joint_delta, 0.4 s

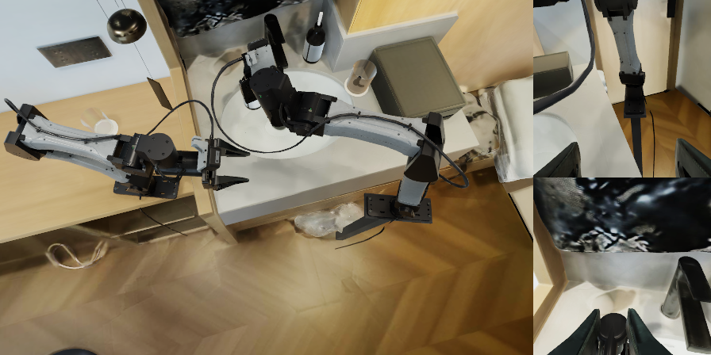R joints 76 108 101 -14 45 13, 246 85 342, 85 46 -25, 49 -87 5, 19. L joints -96 45 34 5 -10 2, -5 76 305, 7 -99 -10, -100 -7 -5, 59. Camera -237 13 980, 30 1 -95, 8 -100 2

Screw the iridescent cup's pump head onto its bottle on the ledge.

R445572628535484490488 L501505470496503508501
